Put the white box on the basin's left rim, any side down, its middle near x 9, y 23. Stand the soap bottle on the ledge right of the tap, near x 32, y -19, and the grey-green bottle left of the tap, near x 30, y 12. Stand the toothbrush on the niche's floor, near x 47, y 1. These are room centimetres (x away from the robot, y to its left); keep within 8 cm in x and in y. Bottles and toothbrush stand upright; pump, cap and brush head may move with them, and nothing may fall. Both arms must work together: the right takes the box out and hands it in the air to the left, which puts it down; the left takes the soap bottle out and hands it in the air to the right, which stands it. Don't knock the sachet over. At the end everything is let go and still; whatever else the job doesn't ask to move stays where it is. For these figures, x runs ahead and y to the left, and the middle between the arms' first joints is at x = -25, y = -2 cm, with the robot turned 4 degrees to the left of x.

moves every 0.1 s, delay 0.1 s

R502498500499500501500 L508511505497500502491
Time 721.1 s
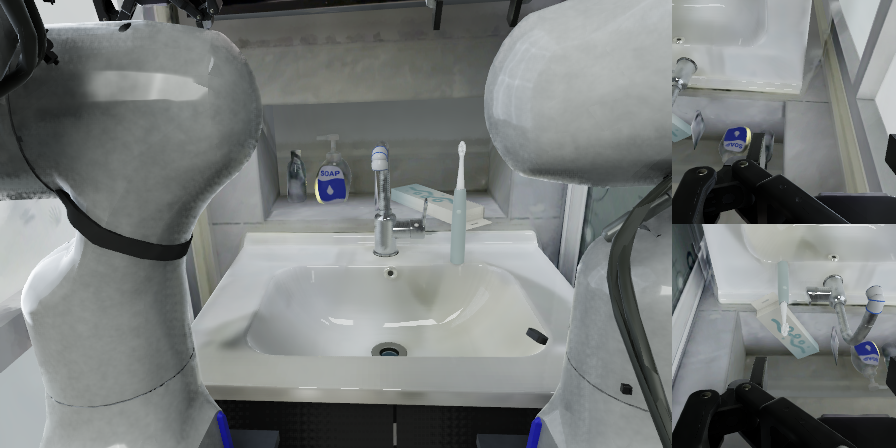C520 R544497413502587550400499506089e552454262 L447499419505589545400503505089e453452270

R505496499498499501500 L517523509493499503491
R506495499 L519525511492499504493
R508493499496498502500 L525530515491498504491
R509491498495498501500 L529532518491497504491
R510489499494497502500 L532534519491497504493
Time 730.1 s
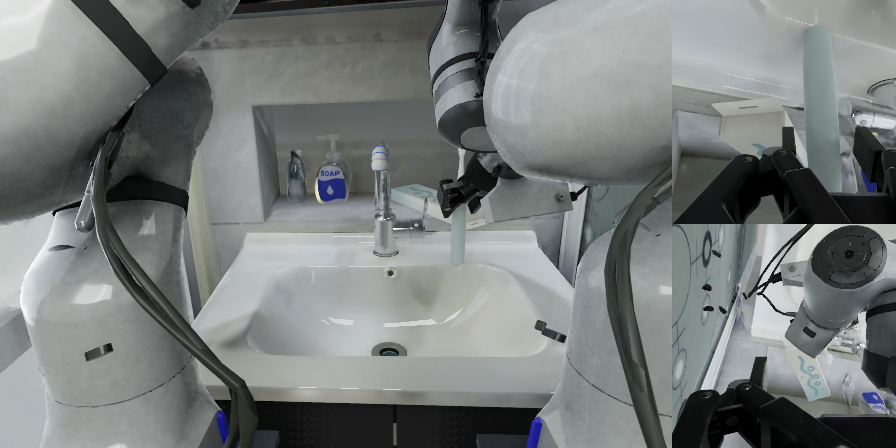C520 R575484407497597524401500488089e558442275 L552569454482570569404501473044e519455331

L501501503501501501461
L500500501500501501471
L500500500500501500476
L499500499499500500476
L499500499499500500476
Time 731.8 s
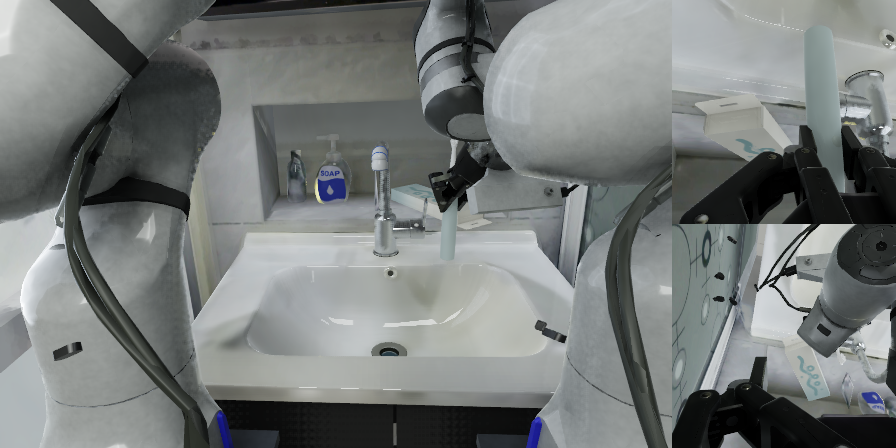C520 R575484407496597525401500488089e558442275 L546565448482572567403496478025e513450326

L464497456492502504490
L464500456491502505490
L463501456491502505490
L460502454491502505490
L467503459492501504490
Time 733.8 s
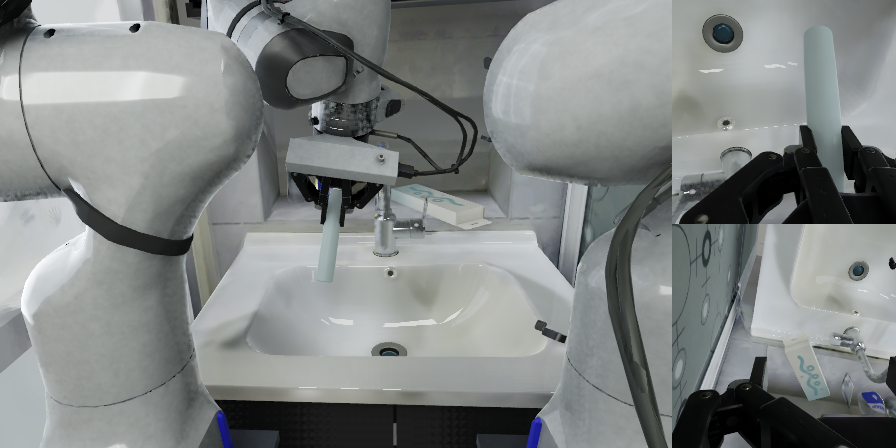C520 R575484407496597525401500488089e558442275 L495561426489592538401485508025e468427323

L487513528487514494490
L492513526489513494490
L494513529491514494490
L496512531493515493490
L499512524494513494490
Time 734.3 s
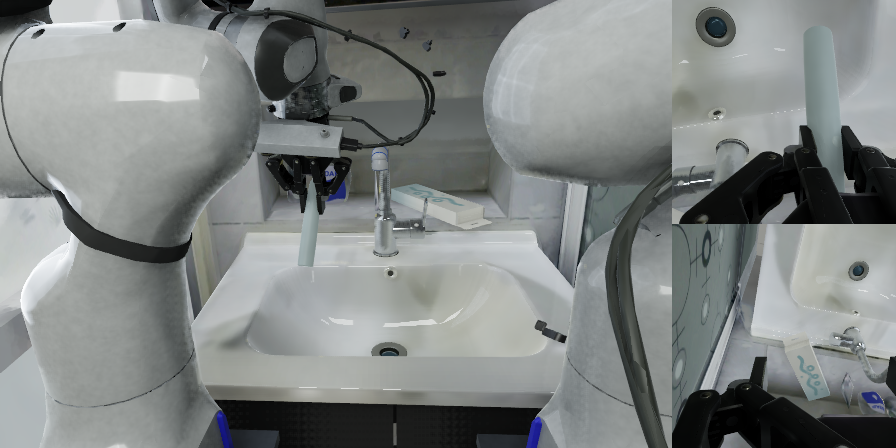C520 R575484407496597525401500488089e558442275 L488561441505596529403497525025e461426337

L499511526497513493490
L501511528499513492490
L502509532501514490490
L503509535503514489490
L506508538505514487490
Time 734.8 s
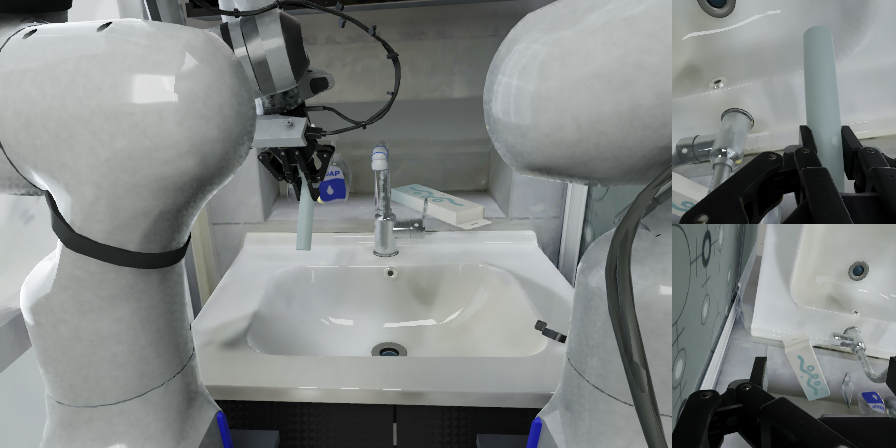C520 R575484407496597525401500488089e558442275 L486559453519593531407507537025e460428346

L509507539506514484490
L513506540507514481490
L513504541509513480490
L511505530506510484490
L512505527506508485490
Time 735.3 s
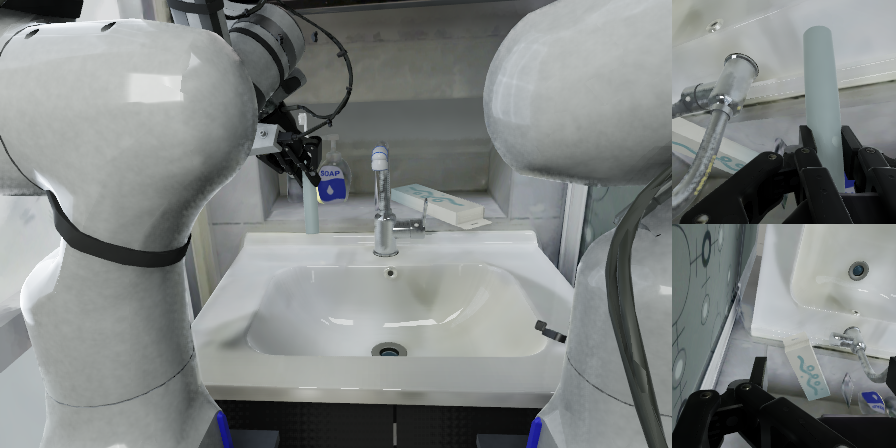C520 R575484407496597525401499488089e558442275 L486557468541582539415518550025e461430356

L514505522505507485490
L515505520505507485490
L513507513503506488490
L511508510502505489490
L512508508501504490490
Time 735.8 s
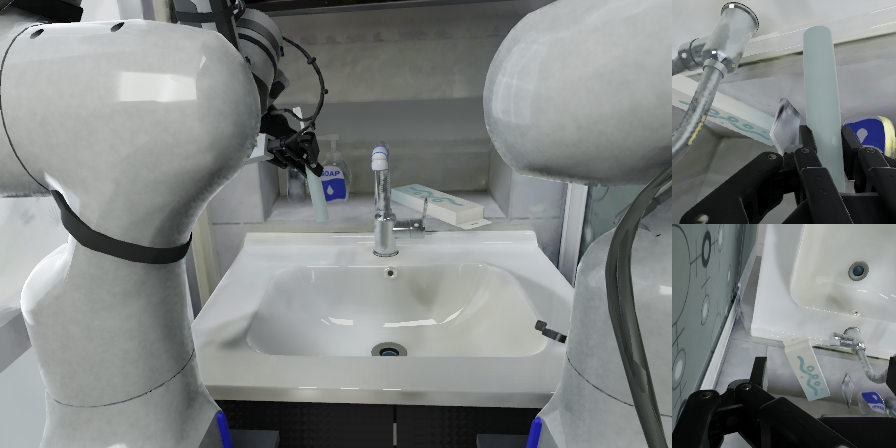C520 R575484407496597525401499488089e558442275 L488555478555571544422525557025e459433363

L512507506501503490490
L512507505501503491490
L511508504501503491490
L511508503501504491490
L511508503501504491490
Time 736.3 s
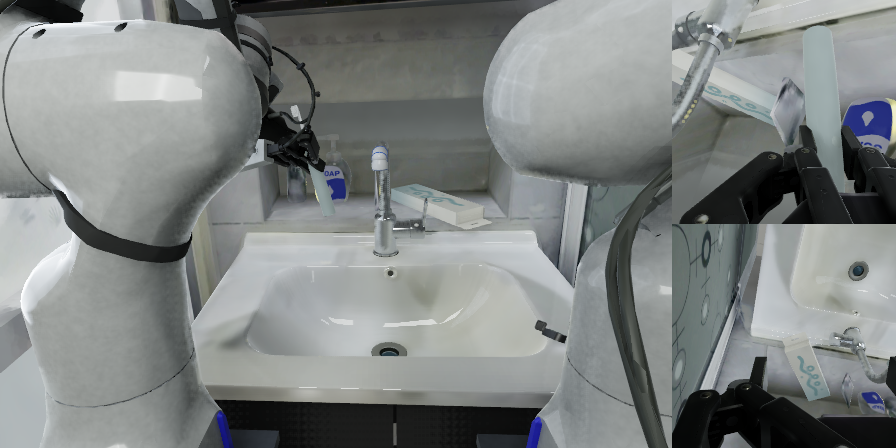C520 R575484407496597525401499488089e558442275 L489553482561563547425529559024e458434367

L510509500500503493490e503507512
L509510498498503495490e505505510
L509511495497503496490
L511510493497503497490
L511510492497503498490
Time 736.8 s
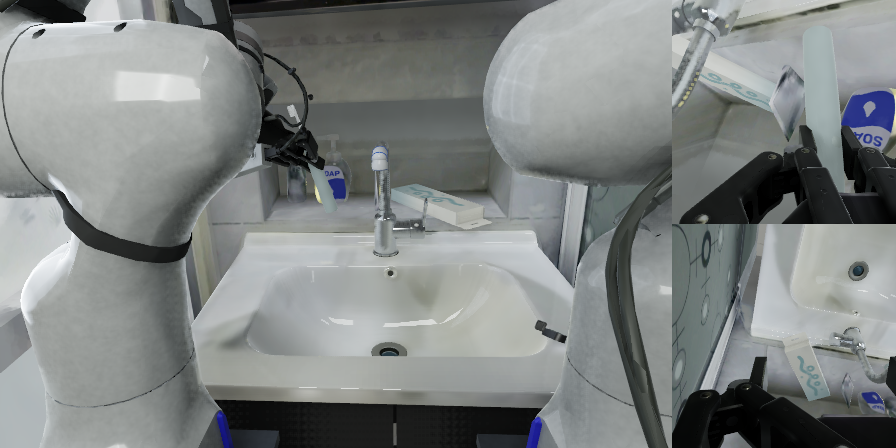C520 R575484407496597525401499488089e558442275 L489553485565559549426531560024e458436369

L511510492497503498490
L509510493497502498490
L505508494498501499490
L502504496
hold
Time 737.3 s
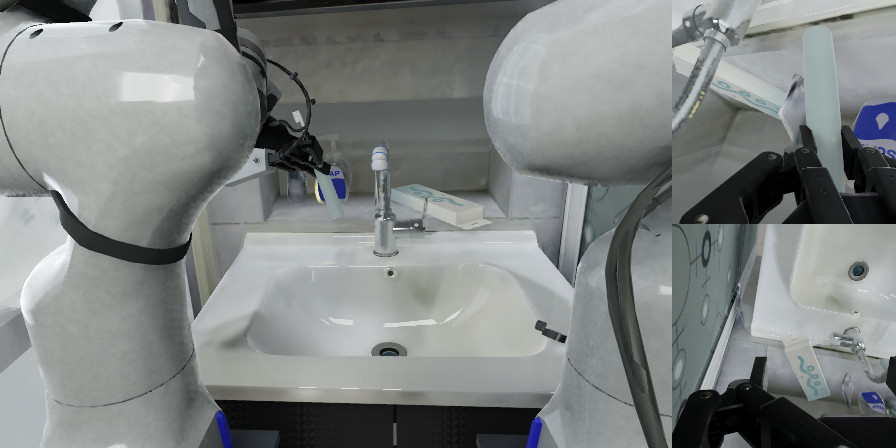C520 R575484407496597525401499488089e558442275 L492556483567559546429534561024e459436370

L500498499
L499497499
L500498499
L500498499
L500498499
L500498499
L500498499
L500498499
L500498499
R498514504499499498500 L504498503500501499490
R496529508499499497500 L507498507501501499490
R496530508499499497500 L508499507
R496536510498499495500 L510500511502501499490
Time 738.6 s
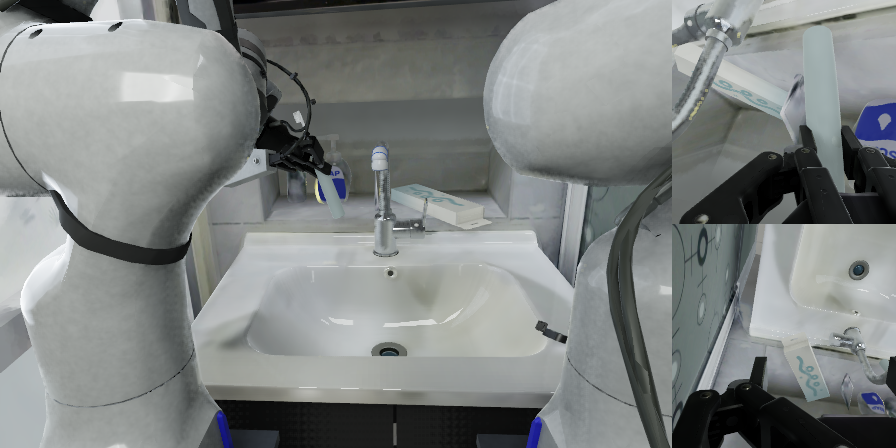C520 R574487409496597525401500487089e558442275 L493555483567558546429534562024e459437371

R497539513498498494500 L512502513502502499490
R499534512498499493500 L511503513502502500490
R500538514497498493500 L512506515502503501490
R501541515497498492500 L513508516503503501490
R503533512497499492500 L511509515502502501490
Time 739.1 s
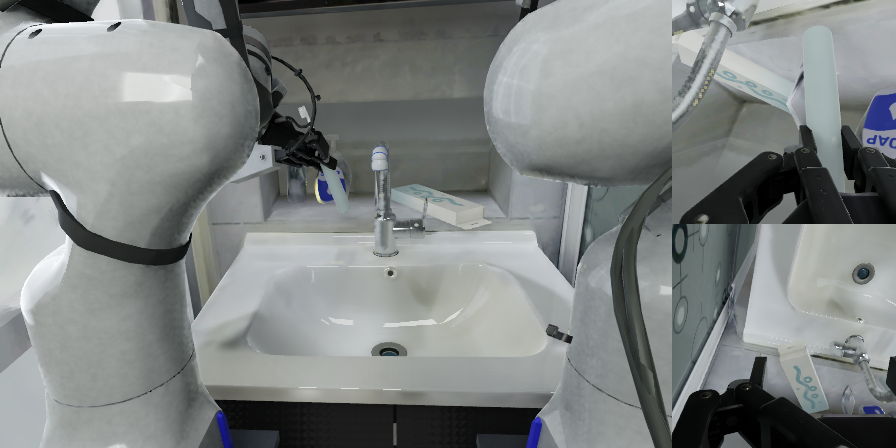C520 R571501412498597524401501485089e558440277 L496553485569556546430534563024e460437371

R502536513497498492500 L511510515503502502490
R502538515497498492500 L511510515503503503490
R503531513497498492500 L509510514503502503490
R503535515497498492500 L509510514503502504490
R502538517497498492500 L509511514504502505490
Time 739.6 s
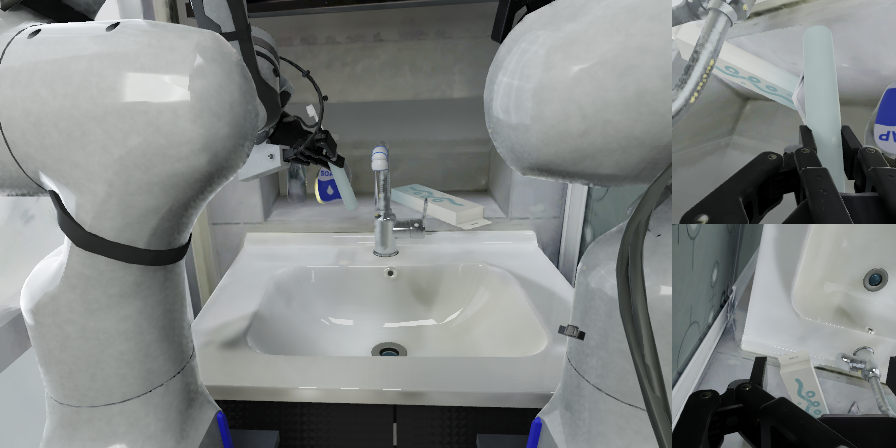C520 R569514417501597523402505483089e558436283 L500553488570555545431533565024e461438373

R502533515497498493500 L508511513504502505490
R502537516497497492500 L508512513504502506490
R502540518497497492500 L509512513504502507490
R502534516497497493500 L507512513503501506490
R501537518497497493500 L508512512504501507490
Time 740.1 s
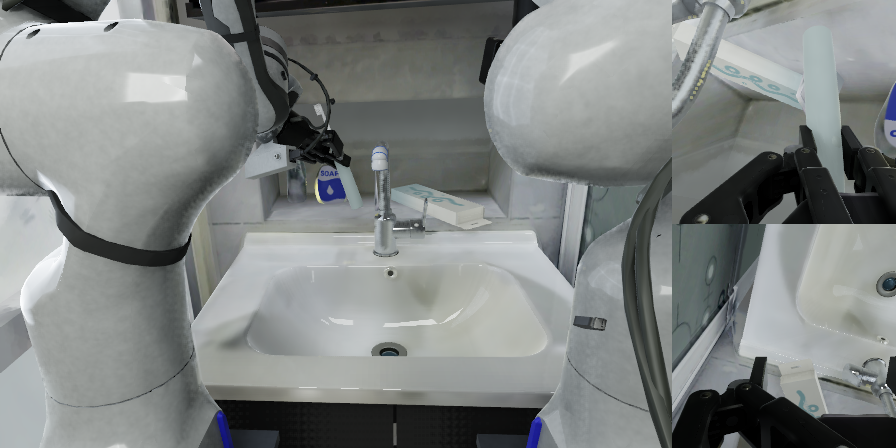C520 R568527422505597522402510481089e558432293 L503553490569556545432530567024e462439374

R501540520497496493500 L508512512504501508490
R502533517497497493500 L506512511504501508490
R502537518496496493500 L507512510504501508490
R502539521496496493500 L507511510504501509490
R503531518497497494500 L505511509503501508490
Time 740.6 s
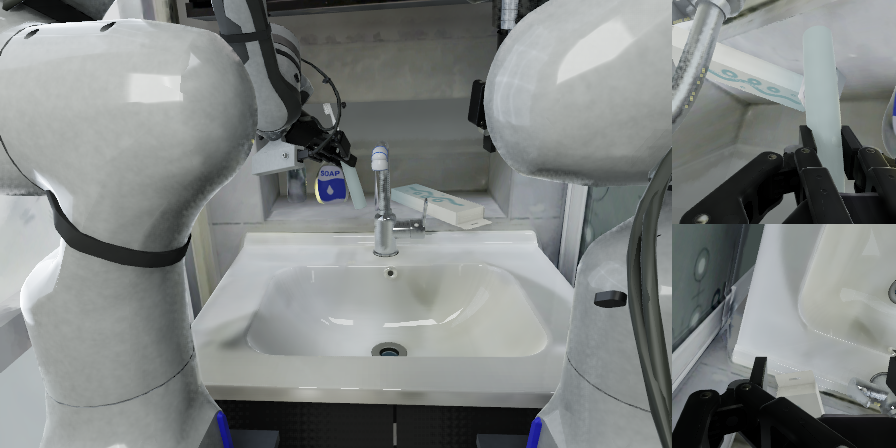C520 R567539427509598520403513478089e557428306 L506553491567558546431525569024e464439374

R502535521497497494500 L506511509503501509490
R503537524497496493500 L507511509504501510490
R504528522498496494500 L505511509503501509490
R504532526498496494500 L507510508503501509490
R504534530498495494500 L507510508504502510490
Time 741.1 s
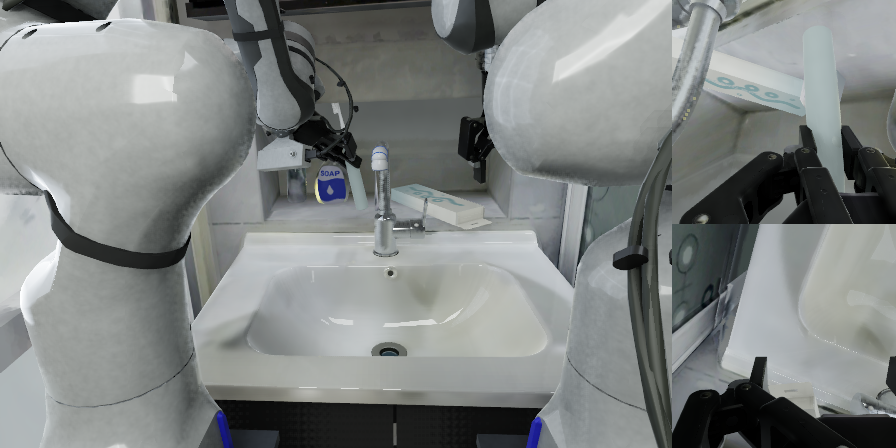C520 R565551432512597519405516475089e557426320 L508554491563562547430519569025e466439374

R503538535499494495500 L507510508504502510490
R502542539499494495500 L508510508504502511490
R501542543500493496500 L507510508504501511490
R501541547501492497500 L507510508504501511490
R500537551503491499500 L507511508504502510490
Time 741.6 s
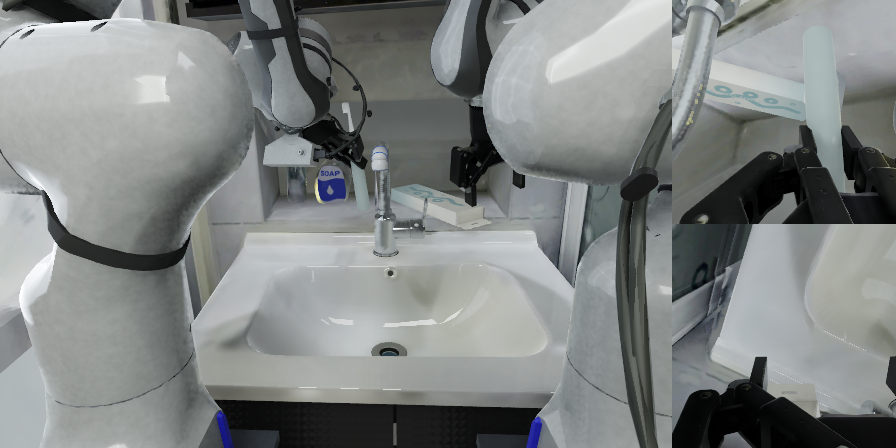C520 R564563441514597522407520469089e557428338 L511555492558566549429511570025e468439374

R500534554505491500500 L506511508503502510490
R501525542503493500500 L503511508503501508490
R501521542504492500500 L502511508503501507490
R501516542505491501500 L501511508502501507490
R501512541506490501500 L501511508502501506490
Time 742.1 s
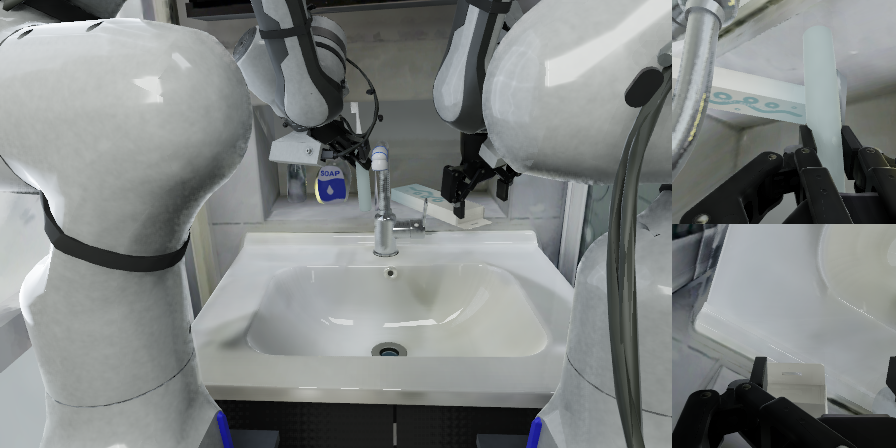C520 R563571455510595529409520464089e558433355 L513555492554568550429506570025e470440374

R501510538505490501500 L501511508502501506490
R501509533504491502500 L501511508502501505490
R500507529503492502500 L500511507502501505490
R500506525503493502500 L500511507502501505490
R500506522502494501500 L500510507502501505490
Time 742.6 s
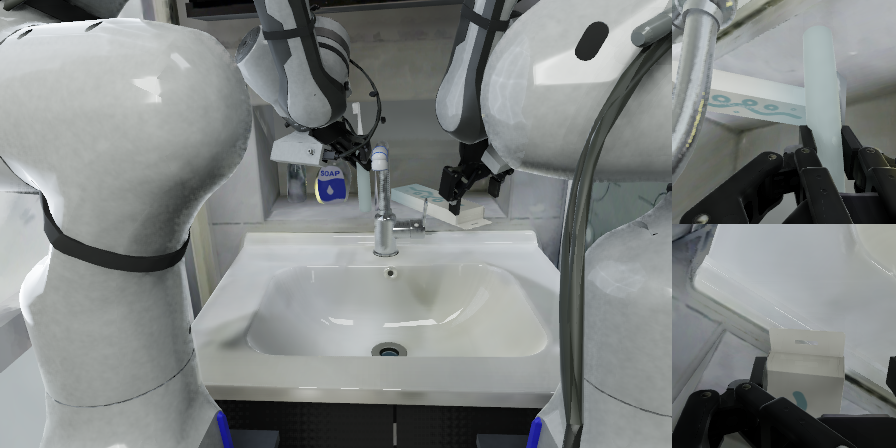C520 R563573465505593536411520459089e561436362 L513555492553568550429504570025e470440374

R499506519502494501500 L500510507502501505490
R498505518502495501500 L501509507501501504490
R498505518502495502500 L501507505
R499505517501495501500 L500504504
R500505514500496501500 L499501502
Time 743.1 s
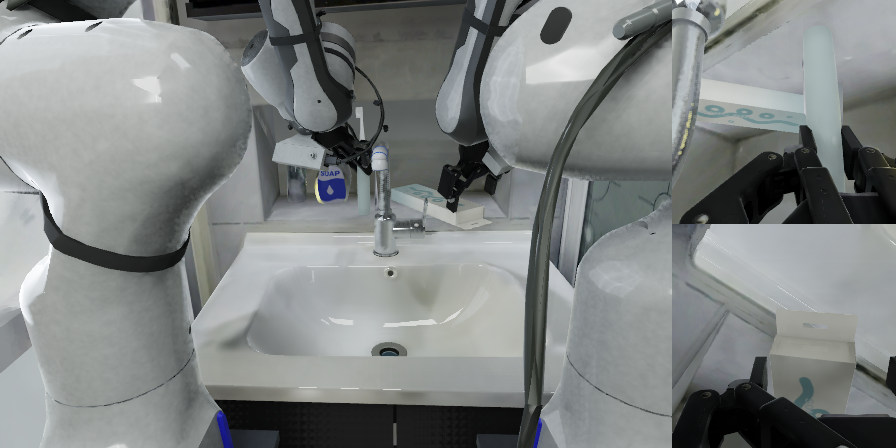C520 R562573470501592540412520457089e563438364 L513558494551570550429501571025e471442376

R500505511500496500500
R500505509500496500500 L498500498
R499505508500497500500 L498500498
R499505507500497500500 L498500498
R499505507499497500500 L498500498
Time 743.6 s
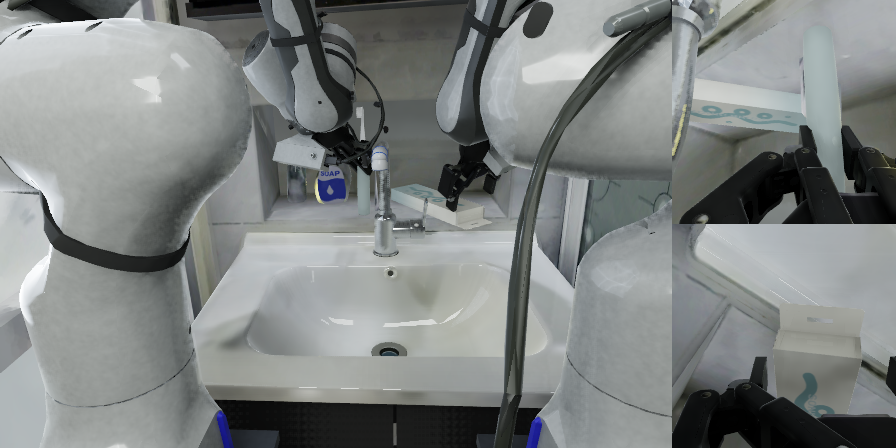C520 R562573471500591540412520456089e564439366 L513558494551570550430500571025e471442376

R500505506 L498500498
R501504505 L498500498
R501503502 L498500498
L498500498
L499500498
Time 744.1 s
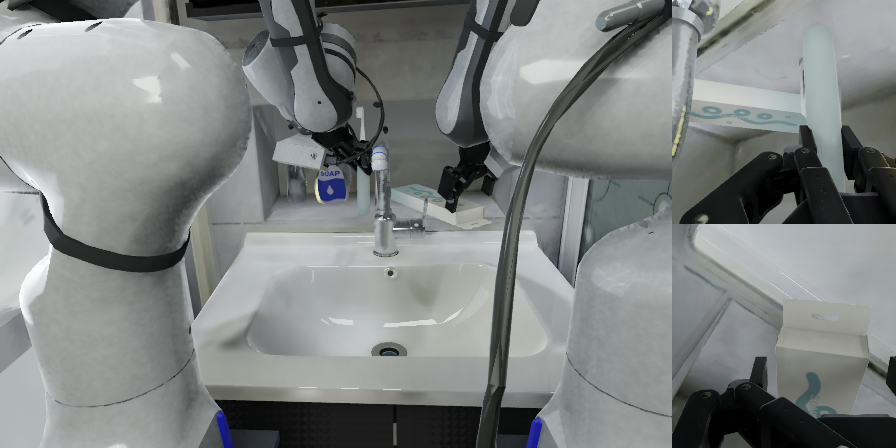C520 R562574473499591540413519454089e566440367 L513558494550570550430500571025e471442376

R500499498 L499500497
R500498497 L500500497
R501498498 L500500497
R501498498 L500500497
R501498498 L501500497
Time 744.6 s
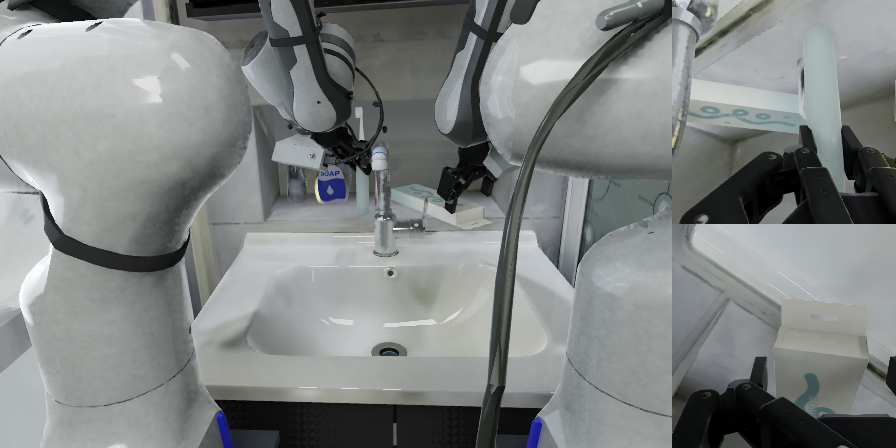C520 R562575473499592540413519454089e566440368 L513558494550570550429500571025e471442376

R501498498 L501500497
R500498498 L501500497
R500508505502501499500 L501500497
R499518511503502498500 L501500497
R498524514503502498500 L501500498
R495528517503501499500 L501500498
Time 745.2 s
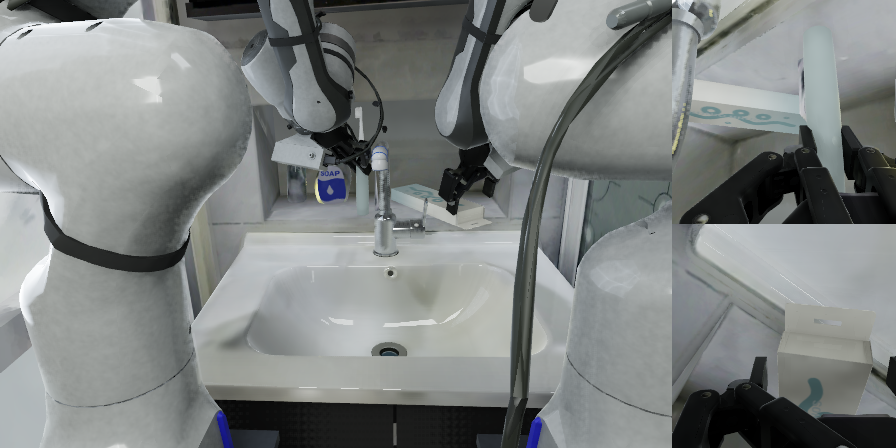C520 R563576474501592540413520455089e564441369 L513558494550570550429500571024e471442376

R496526517503500500500
R499522515503500500500
R501517513503500500500
R501513511503500500500
R499509509503500500500
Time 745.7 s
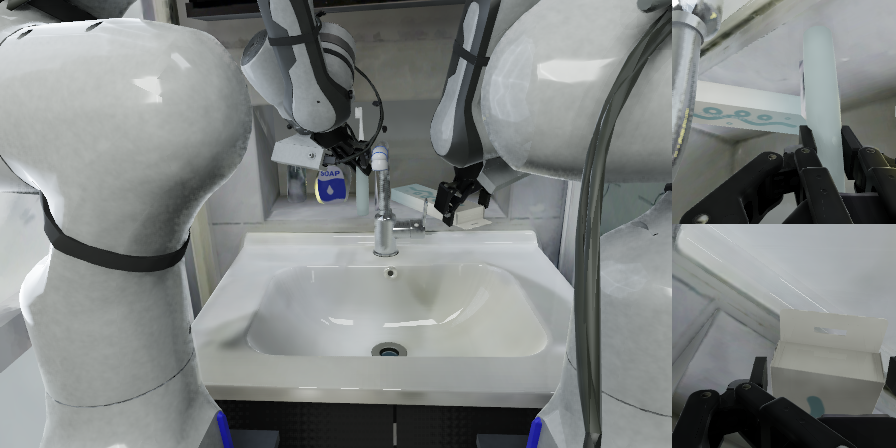C520 R562582476502592540413521455089e562445374 L513558494550570550429500571024e471442376

R499507508503500500500
R498506507503500500500
R498505506
R498506506503500500460
R499506505502500500460
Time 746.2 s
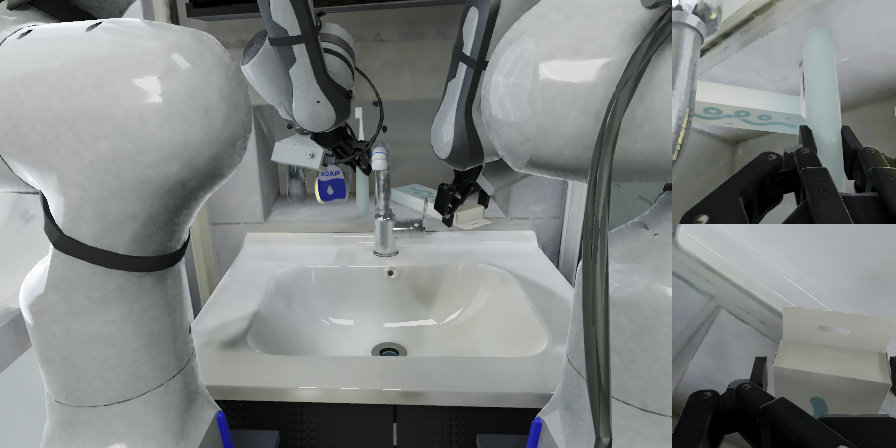C520 R562583477502591541413522455088e561446376 L513558494550570550429500571024e471442376

R499505503501500501460
R500503502501500501460
R500503501500500500460
R500503500500500500460
R500503500
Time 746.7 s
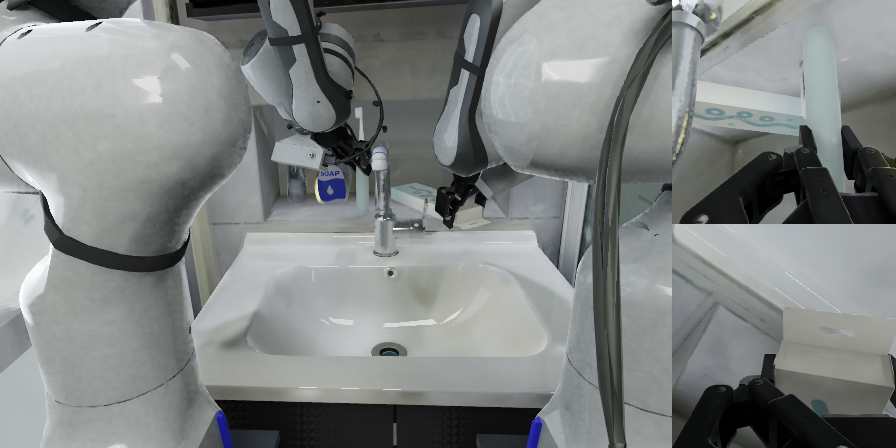C520 R562583479502591542413522456077e561447377 L513558493550570550429500571024e471442376

R500503500
R500503500
R500503500
R500503500 L500500501501500500528
R500503500 L500500501501500500528
R500503500 L500500501501500500528
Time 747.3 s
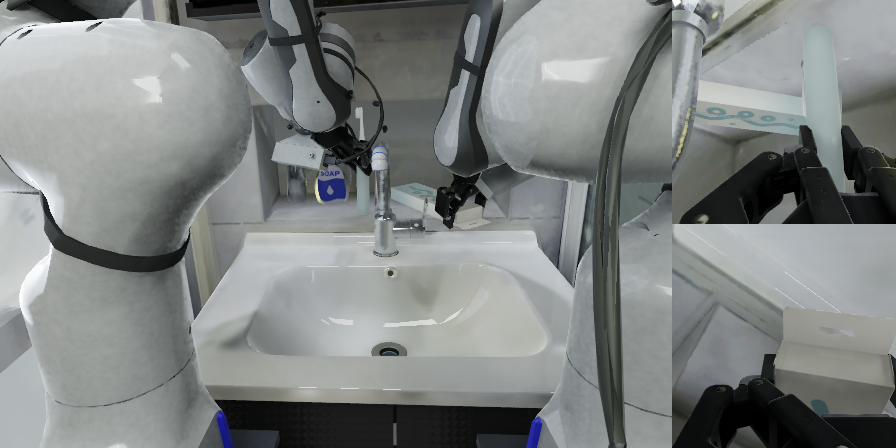C520 R562583479502590543413522456077e561447377 L513558493551570550430501571029e471442376

R500503500 L499499503501500500519
R500503500 L498497504501500500509
R500503500 L498497504
R500503500 L499497504
R500503500 L499497504
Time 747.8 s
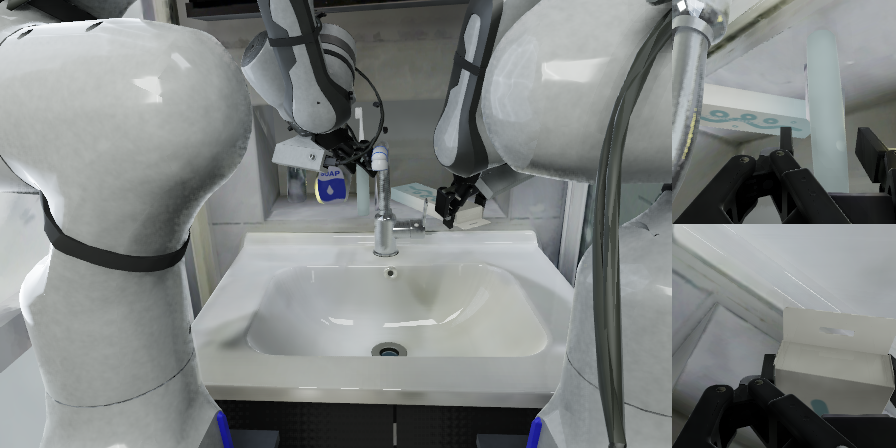C520 R562583479502590543413523456077e561447377 L513559493551571549430501571053e471442376

R500503500 L500497504
R500503500 L500498504
R500503500 L500498503
R500503500
R501498497 L493501494
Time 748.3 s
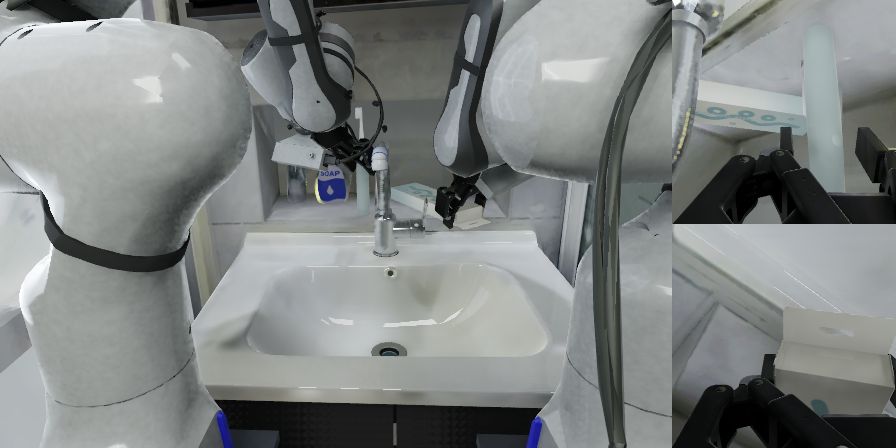C520 R562583479502590543413523456077e561447377 L513558494551570550430500571053e471441376

R501493494499501500490 L487501487500499500500
R502484482498504500490 L477502476497497501500
R504475471497506499490 L470501465495496501500
R504474468497506499490 L473499465495496501500
R504468457496507498490 L474497464494495501500
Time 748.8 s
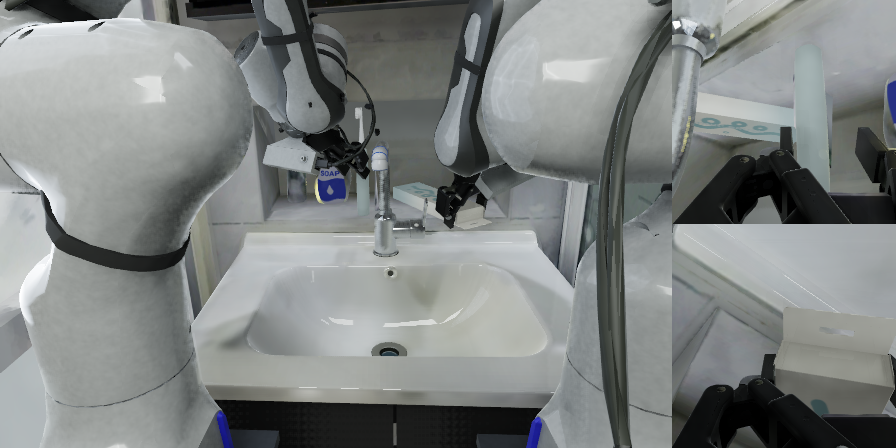C520 R562583477502591542412522458077e560446376 L508559490549571550428501569053e470440374

R503464448495509498490 L477497464492494501500
R503462441494510498490 L476498463491493502500
R501466448495508499490 L481498469492494502500
R501468445496508500490 L480499470491493503509
R502471442496509500490 L479499470490491503509
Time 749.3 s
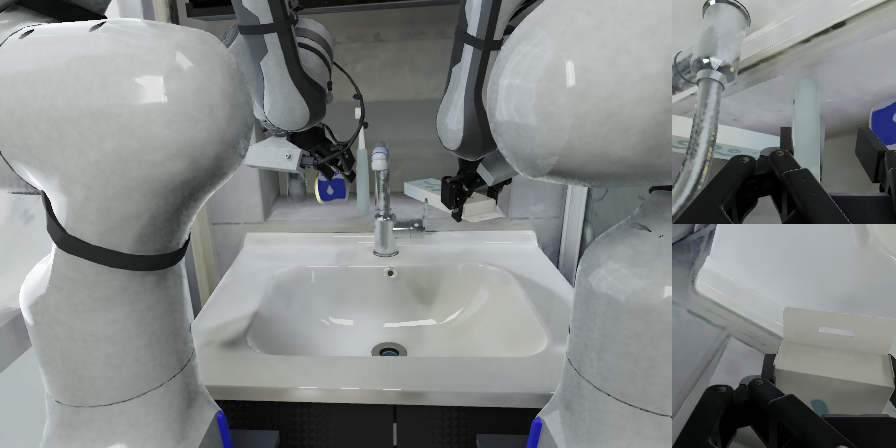C520 R564576466508592538409523465077e556438365 L501559482546575548425505566053e467436368

R503473436495511499490 L477500469489490503507
R501477446496509500490 L481499474491491503500
R498480444496509500490 L481499472491490503509
R498484442496509500490 L480499470489489503509
R498488436496510499490 L479499467488488503507
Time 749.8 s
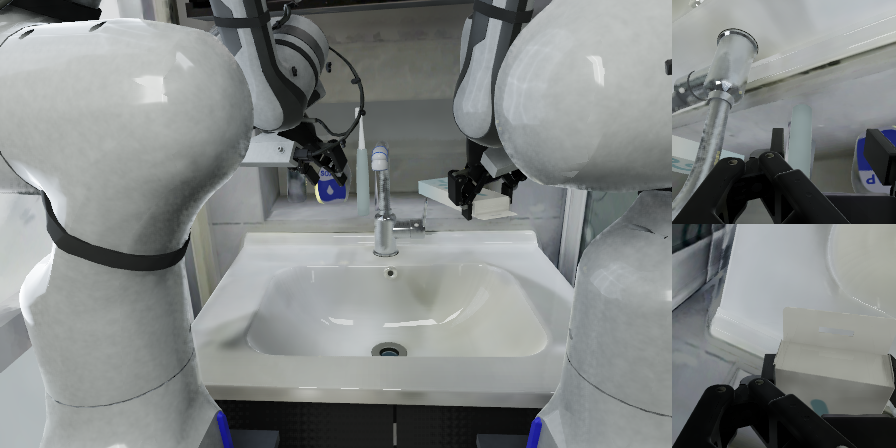C520 R566571452514593534406523474077e556432353 L495560474541580543419510558067e465434363

R498488447497508500490 L483498473490490503500
R497493447498508499490 L484497472491489503509
R496497446498508499490 L486497472491488503509
R496503441498509498490 L486498469490487504507
R498501451499507499490 L489498475492490503500
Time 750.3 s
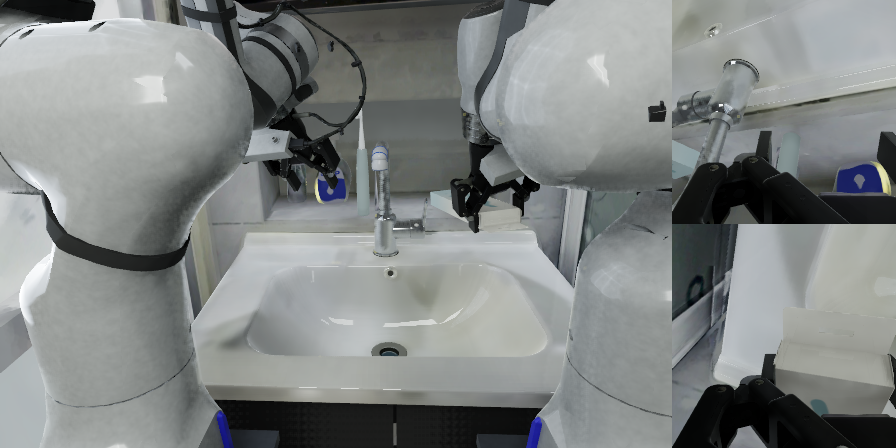C520 R565572437518594529404524483077e558429345 L489561467535586536413516547080e463431358

R497504452499507498490 L491497475493489503509
R496507453500507497490 L491497475493488503509
R494512450500507497490 L491498472492487504507
R495508459500506497490 L494497478494490503500
R490508461501504498490 L495497476494488504500
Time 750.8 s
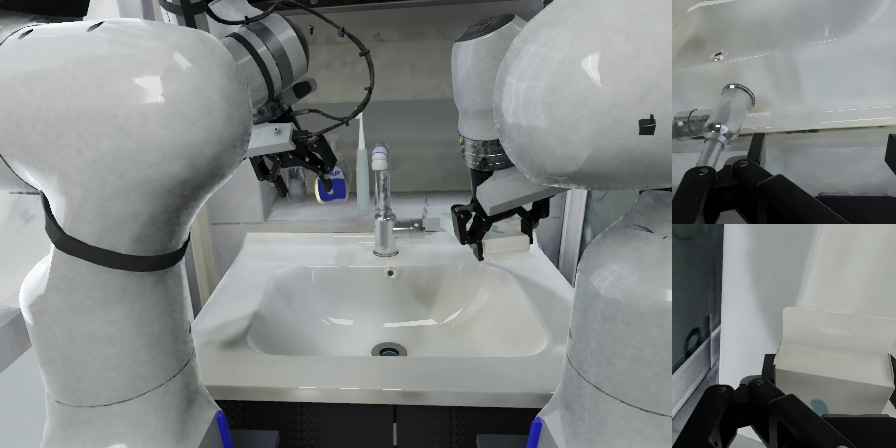C520 R563579421522594526404525490077e559428342 L485562458528591529408518534089e462429353

R485508462502503498490 L496497474493487504500
R480510459502502497490 L497498471492485504500
R472509461502500498490 L498498470492483504500
R465507466503498499490 L500498469492482504500
R463505472504496499490 L501498470492483504500
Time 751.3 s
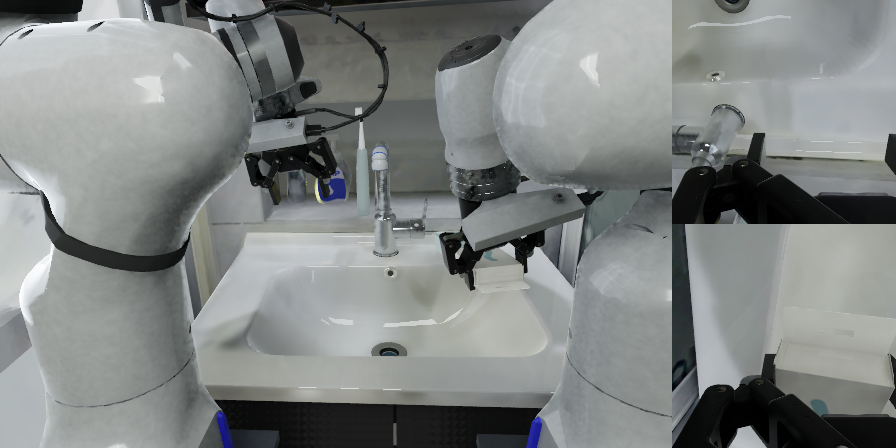C520 R556584410523594526404525492077e558428342 L484563451520595524403516519089e460428349

R460501479504494499490 L502498472492484504500
R457498483505492500490 L503498473492484504500
R455496486505491500490 L503499475492484504500
R468495489504493500490 L503498481494488503500
R468494490504493500490 L503499482494488503500
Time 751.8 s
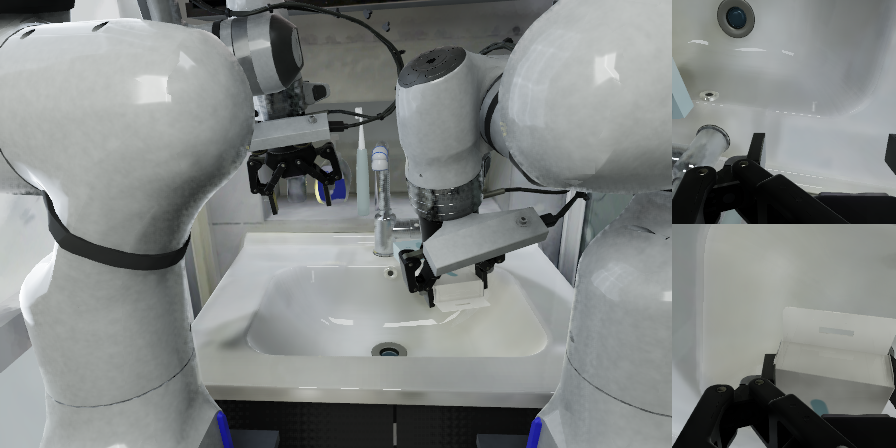C520 R539586404517593531404523484077e554428342 L484564443512598515401512499089e459427345

R467492491504493500490 L503500483494487503500
R460491490505492500490 L503502482493486504500
R468491493505493500490 L503500486495489503500
R466489494505493500490 L504500487494489503500
R464488495505493499490 L504501488494488504500
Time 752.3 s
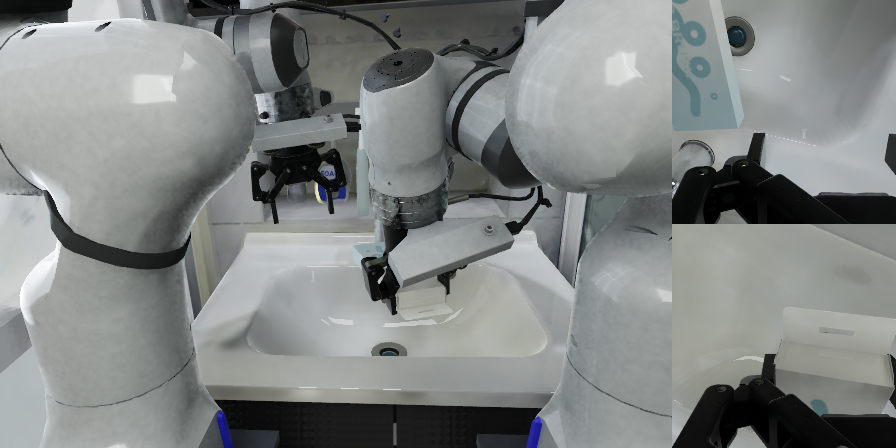C520 R526586400511593534405521475077e550428341 L485567437508599507402509485089e460427345

R461487495505493499490 L505501488493488504500
R468487496505495499490 L505500493495490504500
R472487496505496499490 L505500496495491503500
R478488497505497499490 L505501498496491503500
R481488497504497499490 L504502499496492503500
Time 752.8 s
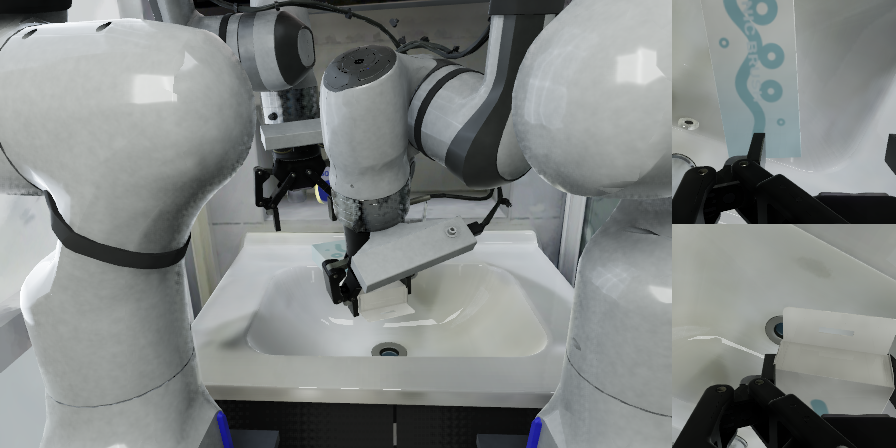C520 R512584398507592537408520467077e547428340 L486568431505600499404505473089e460427345

R484488497504498498490 L505503500497493503500
R488489497504499498490 L504503501497494502500
R491489498504498498490 L504503502498495502500
R494490499504498498490 L504502503498496502500
R495490499503499498490 L505502503498496502500
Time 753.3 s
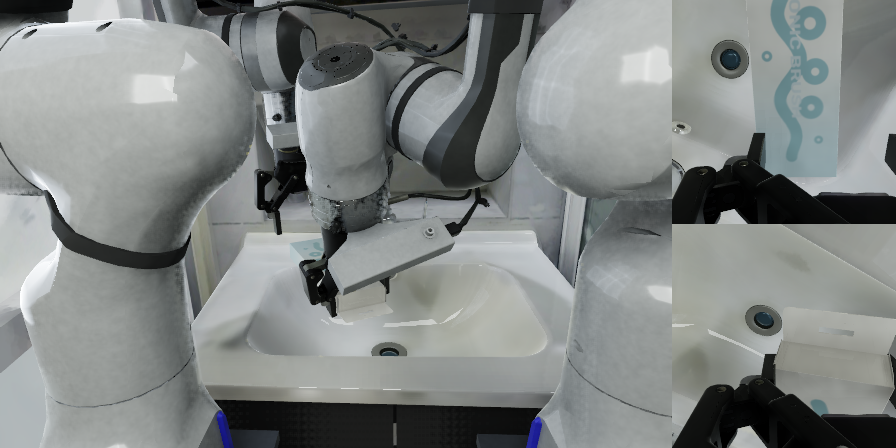C520 R505583397504592539409519464077e545428339 L486569429505600495406503466089e460427345

R495490499503499498490 L505502503498496502500
R494490499503499498490 L506502504498496502500
R497490499503499497490 L505501504499496502500
R500491500503499497490 L505501505500497502500
R503492500503499497490 L505500505
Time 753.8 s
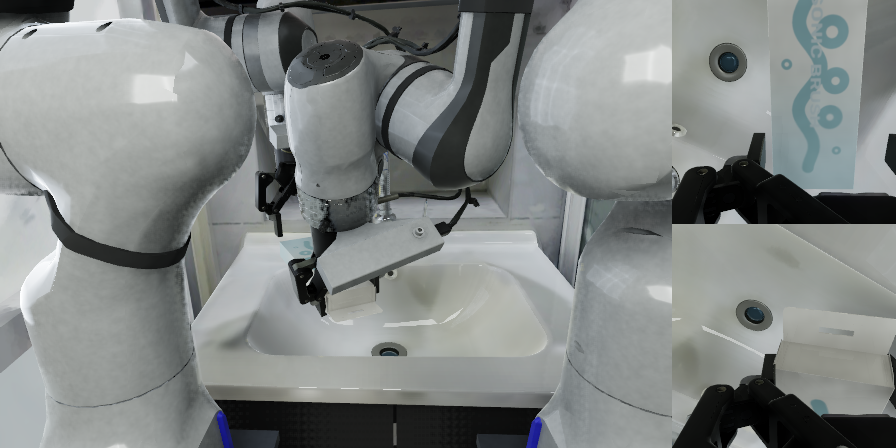C520 R501583397503592539409519463077e545428339 L486570429504600493407501464089e461428347

R505492500503499497490 L504500505
R505492501503500497490 L503500505
R505492501503500497490 L501500504
R505492500503499497490 L500500502
R505493499
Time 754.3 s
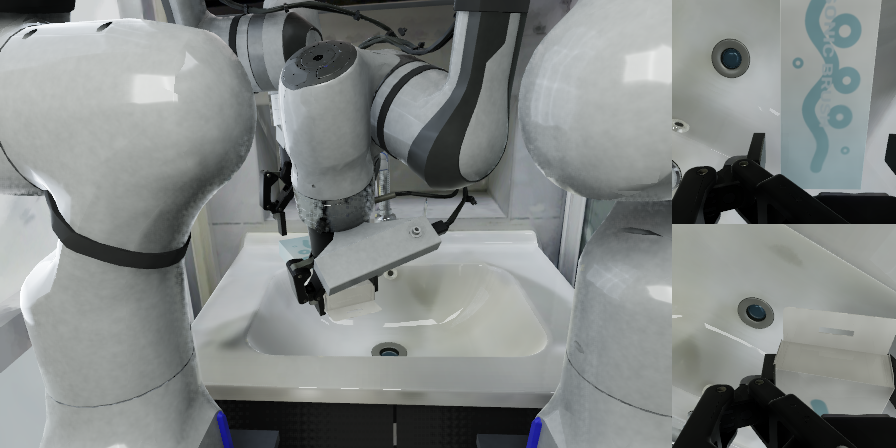C520 R501582397504591541409521463077e545428338 L488570430503600494408500462089e461428347

R505495497
R505497496
R504499497
R502500498
hold
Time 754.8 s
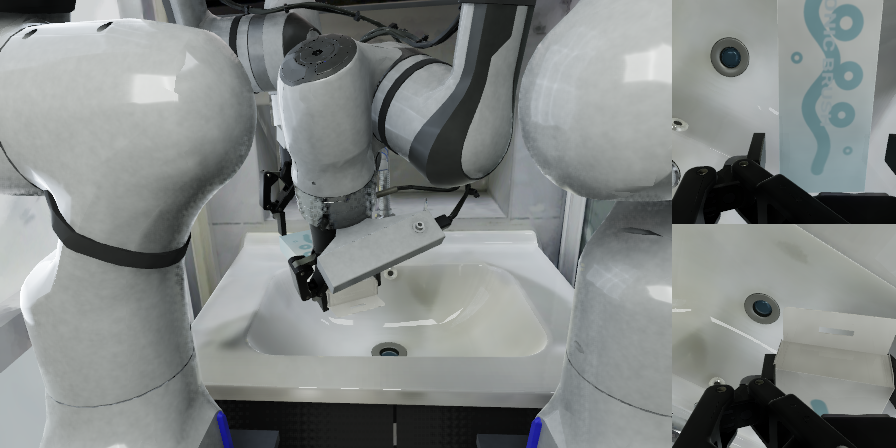C520 R502580397505590543410523463077e546427335 L487570430503600493408500462089e461428348

hold
R499502501
R499502501
R499502501
R499502501
R499502501
R499502501
R499502501
R499502501 L499510498499500500500
R499501501 L499520497498499499500
R499501501 L499525497
R499501502 L499527498
R499500502 L501524501
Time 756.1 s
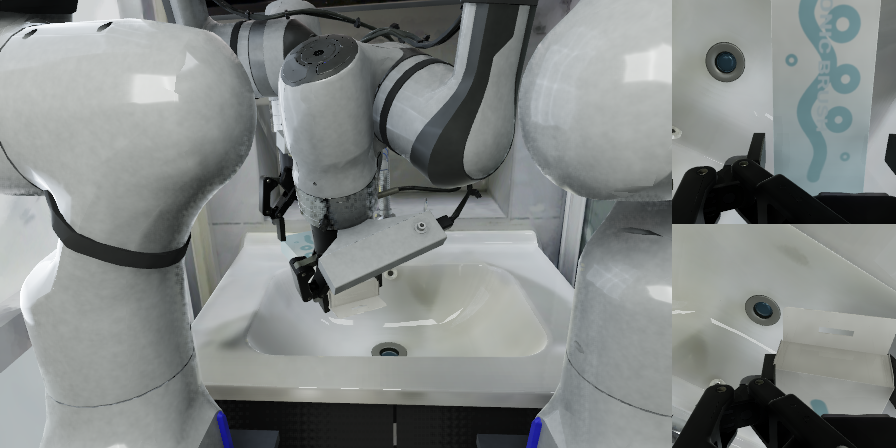C520 R503580396506590542410523463077e546427335 L487573429502600491408498462089e462428350

R499500502 L502520502
L502515503
L502511503
L502508503
L502507504
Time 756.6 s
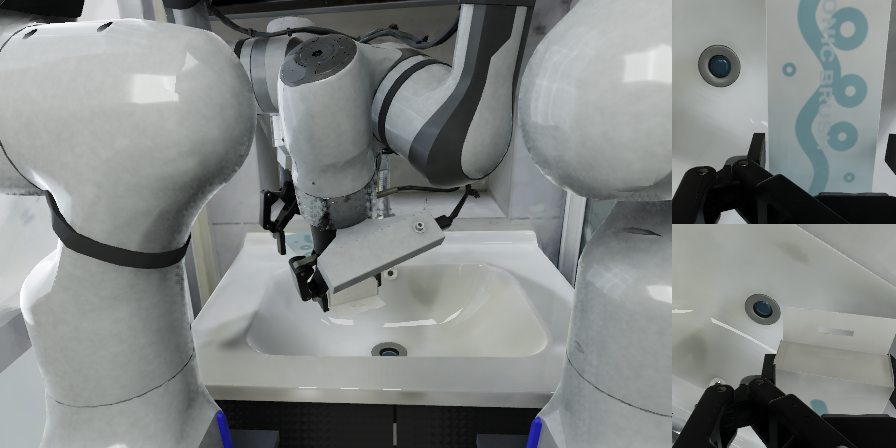C520 R502581397506590542410523463077e546428336 L487577428502599490408498462089e463430354

L502506504
L502506503
L502505502502499499460
L501504500501500499460
L500502499500501499460
